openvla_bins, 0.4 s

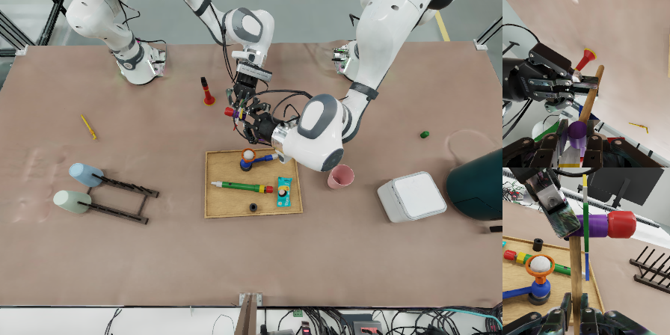R -53 -189 870, -29 94 16, -92 -23 -30, 11. L -25 -168 787, -63 -44 64, -33 90 29, 21. Camera 933, -2 -34 -94

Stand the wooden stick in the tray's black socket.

129 128 128 128 128 128 80 127 128 128 128 127 127 0
